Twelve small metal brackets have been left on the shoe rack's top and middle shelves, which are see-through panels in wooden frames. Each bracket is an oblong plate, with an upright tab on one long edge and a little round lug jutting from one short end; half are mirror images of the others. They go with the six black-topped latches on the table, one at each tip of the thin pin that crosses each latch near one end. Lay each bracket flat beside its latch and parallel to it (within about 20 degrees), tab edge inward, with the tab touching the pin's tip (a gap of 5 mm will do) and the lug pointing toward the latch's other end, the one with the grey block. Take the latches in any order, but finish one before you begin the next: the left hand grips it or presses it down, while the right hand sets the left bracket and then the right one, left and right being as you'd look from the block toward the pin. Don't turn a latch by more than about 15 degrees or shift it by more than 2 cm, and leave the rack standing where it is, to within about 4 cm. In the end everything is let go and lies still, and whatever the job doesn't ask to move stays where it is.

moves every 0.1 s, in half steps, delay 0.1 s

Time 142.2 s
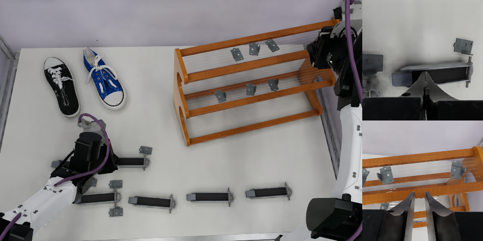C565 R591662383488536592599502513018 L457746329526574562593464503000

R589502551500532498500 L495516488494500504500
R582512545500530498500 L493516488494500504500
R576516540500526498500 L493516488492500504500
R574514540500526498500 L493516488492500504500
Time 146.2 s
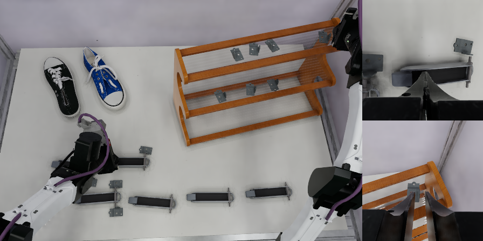C565 R611664397510533594599500490018 L457746329526574562593464503000

R501522522506504498500 L493516488492500504500
R499506516508502498500 L493516488494500504500
R497504514508502498500 L493516488494500504500
R496508506 L493516488492500504500
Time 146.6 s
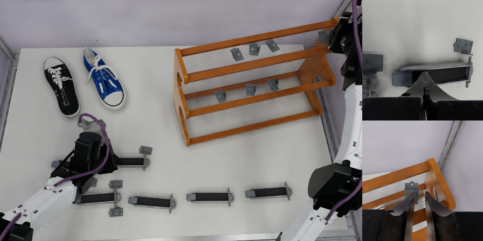C565 R611669399510534594599500489018 L457746329526574562593464503000

R494498504 L493516488492500504500
R494492502504502498500 L493516488492500504500
R494488500 L493516488494500504500
R494490500 L493516488494500504500
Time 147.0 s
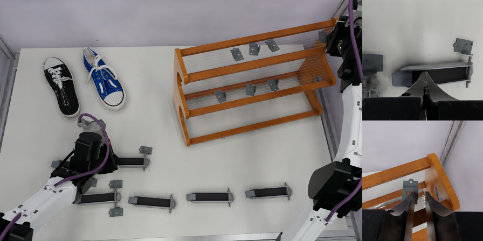C565 R611673399510535593599500489018 L457746329526574562593464503000

R494494500 L493516488492500504500
R494494500502502500500 L493516488492500504500
R494492502 L493516488492500504500
R494490502 L495516488494500504500
